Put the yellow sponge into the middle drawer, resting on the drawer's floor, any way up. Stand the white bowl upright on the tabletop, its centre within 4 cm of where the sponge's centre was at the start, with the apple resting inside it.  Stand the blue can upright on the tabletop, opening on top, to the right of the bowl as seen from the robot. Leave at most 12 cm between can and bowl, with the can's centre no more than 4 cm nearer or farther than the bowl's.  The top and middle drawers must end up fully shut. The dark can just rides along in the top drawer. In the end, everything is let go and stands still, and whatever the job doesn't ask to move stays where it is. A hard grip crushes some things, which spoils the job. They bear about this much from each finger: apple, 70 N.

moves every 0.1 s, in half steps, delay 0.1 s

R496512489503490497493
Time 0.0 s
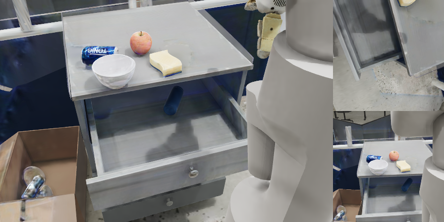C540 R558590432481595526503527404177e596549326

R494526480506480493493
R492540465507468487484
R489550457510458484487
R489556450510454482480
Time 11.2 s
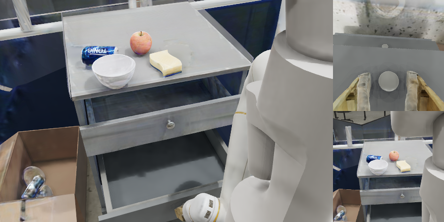C540 R519735394476582553591500541054e567603405

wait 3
R503472497
R505444495
R504402501
R503378503502498500500
R497362524502496499506
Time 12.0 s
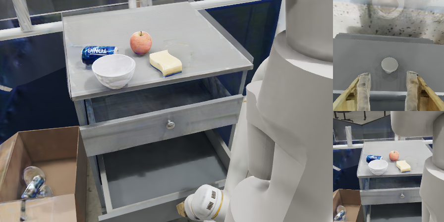C540 R520720391477584550591501542054e575583388

R493358539502494499506
R487358555500496498509
R488362559499496496506
R482362560499494498509
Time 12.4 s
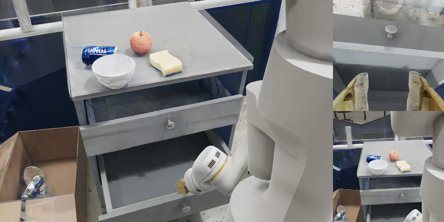C540 R519698397477586545589499546063e583558356

R480364559496494499506
R481366557496496499509
R479366555494496499507
R480368551495496497509
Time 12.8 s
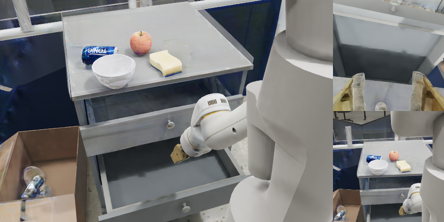C540 R516673407478589539586499551073e588549335

R481374549493494496506
R481378549492494498509
R481378549492494498506
R481380547491494496509
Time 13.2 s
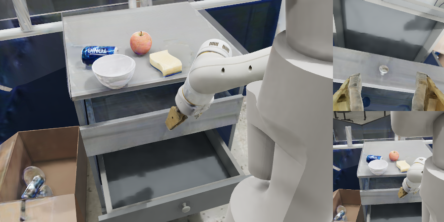C540 R513647417479592533583499555083e590549332

R481382547489494495506
R478386552490494498509
R477390556490492498507
R474410576491494496508
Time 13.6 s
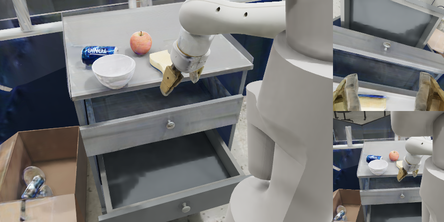C540 R510619428482595524580500560095e587550343

R472430596493494496505
R470478612494496499500
R472514623
R479532600
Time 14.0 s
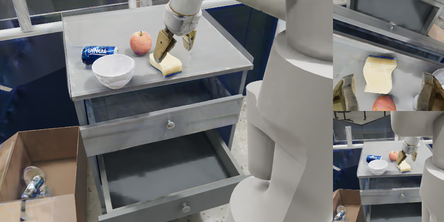C540 R505610449482596521578501562099e579554360

R482528576
R491516539
R497512514
R500504502
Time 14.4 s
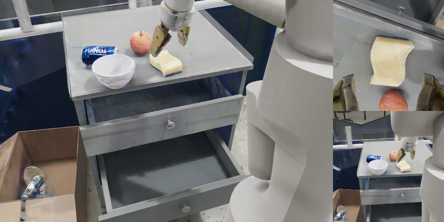C540 R503613459482596521579501562099e573558370

hold
hold
R500504500
R500504500
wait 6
R495518503
R492534506
R492546506
R496546507
